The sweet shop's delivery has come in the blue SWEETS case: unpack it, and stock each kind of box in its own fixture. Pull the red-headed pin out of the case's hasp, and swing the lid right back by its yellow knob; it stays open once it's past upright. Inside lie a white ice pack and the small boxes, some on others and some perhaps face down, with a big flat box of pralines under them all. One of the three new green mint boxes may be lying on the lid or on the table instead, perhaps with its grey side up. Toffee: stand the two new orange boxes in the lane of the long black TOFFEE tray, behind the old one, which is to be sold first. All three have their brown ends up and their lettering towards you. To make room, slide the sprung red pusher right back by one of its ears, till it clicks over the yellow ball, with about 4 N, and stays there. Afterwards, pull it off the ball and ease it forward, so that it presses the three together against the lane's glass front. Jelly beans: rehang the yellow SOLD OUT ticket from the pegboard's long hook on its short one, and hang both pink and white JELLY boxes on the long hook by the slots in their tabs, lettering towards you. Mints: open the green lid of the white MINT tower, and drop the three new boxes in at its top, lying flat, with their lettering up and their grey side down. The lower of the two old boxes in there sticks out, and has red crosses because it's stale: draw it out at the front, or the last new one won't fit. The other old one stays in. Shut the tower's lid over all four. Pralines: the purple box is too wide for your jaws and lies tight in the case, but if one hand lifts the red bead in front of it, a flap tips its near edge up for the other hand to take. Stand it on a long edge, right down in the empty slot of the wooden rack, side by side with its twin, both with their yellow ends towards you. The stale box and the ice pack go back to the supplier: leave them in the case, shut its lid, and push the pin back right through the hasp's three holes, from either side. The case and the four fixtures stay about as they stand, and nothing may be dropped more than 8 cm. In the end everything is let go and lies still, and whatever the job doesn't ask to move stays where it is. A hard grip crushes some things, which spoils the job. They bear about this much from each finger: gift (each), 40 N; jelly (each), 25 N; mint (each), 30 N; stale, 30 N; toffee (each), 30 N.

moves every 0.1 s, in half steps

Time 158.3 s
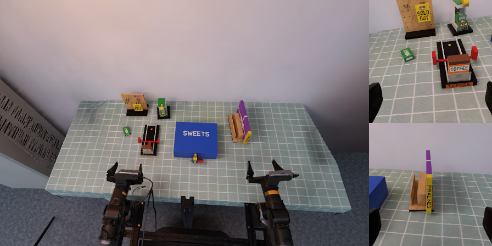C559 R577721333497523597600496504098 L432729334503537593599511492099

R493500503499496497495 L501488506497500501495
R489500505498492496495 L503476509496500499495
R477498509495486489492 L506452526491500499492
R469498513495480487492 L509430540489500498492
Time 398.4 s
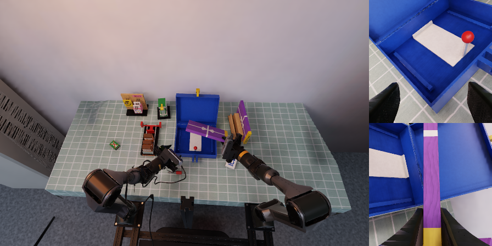C559 R541728363456544579528424558014 L481744356550556566568522430063

R545502470480526515490 L419506495496492534500
R544504472480526518490 L414506494493490534500
R542504471480526518490 L413504496491490535500
R541504472480526518490 L413502496491490535500
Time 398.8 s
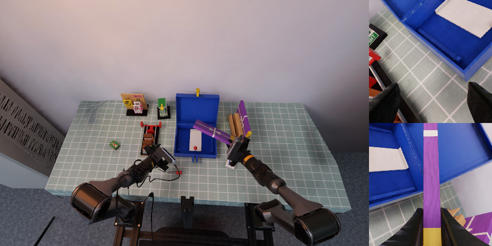C559 R547726358462546580543432559014 L468744357535564568567534434063

R539506476480526518490 L413498503487488533500
R536508479480526518490 L411494507485488529500
R535508478480526518490 L411492507484486528500
R532508481480526518490 L409492508480488525500
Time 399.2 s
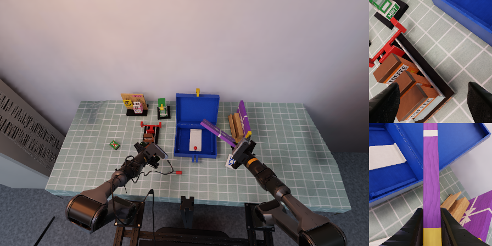C559 R551725355467548581555440558014 L455742359520572567568539438063

R530510484478526519490 L408494510477490523500
R529510486478526519490 L411494509475490519500
R526508491478526519490 L417496508470490511500
R523502499480526518490 L417502508467488506500
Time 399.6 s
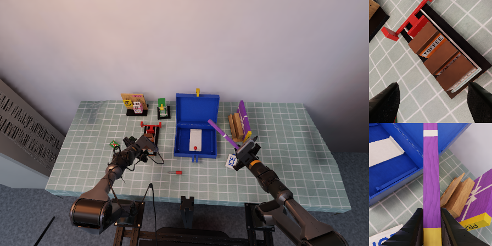C559 R556727352473554580570454555014 L438739363505581559568540439063

R520498502481526516490 L415508507465490505500
R519496508481526516490 L418512507466492501500
R518496512480526515490 L419514505465492495500
R517496514481526514490 L419516505466494493500
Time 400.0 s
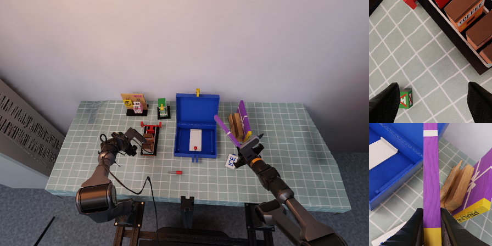C559 R558725353477558578581467548014 L423740367501589545572530438063

R514500512485518507490 L447514500473496494500
R513504516484518506490 L450518499475498490500
R514506522481520506490 L442520499476496486500
R515504525480522508490 L427524503474496485500
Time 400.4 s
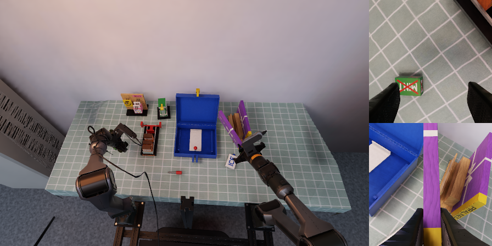C559 R559724355480562576587475543014 L414742369503593535576521438063

R514504519484518506490 L450518499480498486500
R515502527482520505490 L452522499481500485500
R517500539480526508490 L447526500481500482500
R517500539480526508490 L447526500481500482500
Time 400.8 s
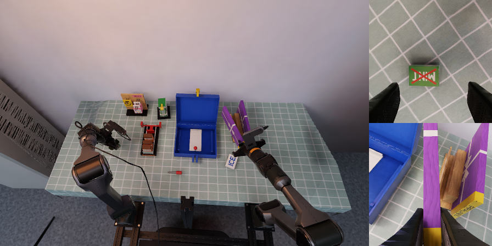C559 R560724360486568572593484533014 L401745371508596527579510439063

R519496554478530511490 L458522498484500484500
R520494562478532511490 L473518494487500487500
R517496553482526509490 L488512492491502489500
R516500547484524509490 L500506490494502491500
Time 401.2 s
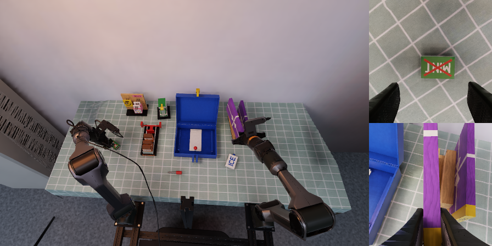C559 R562722369491573568598494520014 L395748372513597523580504440063

R517506543485522507490 L507502490495502494500
R517506543487520505490 L510502490495502494500
R514506536488518504490 L510502490495502494500
R512512528491514503490 L510502490495504494500
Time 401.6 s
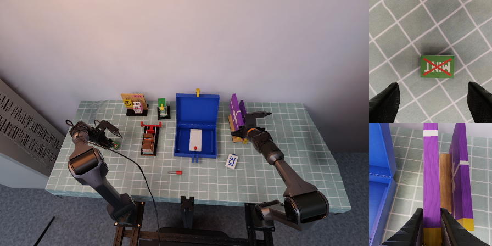C559 R563721375493575565599498512014 L395748372514597522580503440063

R512518521492510502490 L508502491496502495500
R513520516493508500490 L505500496
R512520518494506498490
R509514516496506499490
